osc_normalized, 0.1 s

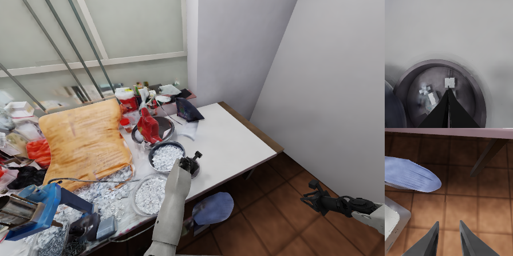R 400 -533 110, 47 27 -84, 50 -86 1, 30. L 610 65 59, 46 -28 -84, -67 -73 -12, 1. Base. Camera 159 58 833, 74 2 -67, 2 -100 -1

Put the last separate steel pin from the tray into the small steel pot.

[0.000, 0.000, 0.000, 0.000, 0.000, 0.000, 0.33, 0.004, -0.002, -0.007, 0.000, 0.000, 0.000, 1.00, 0.000, 0.000, 0.000]
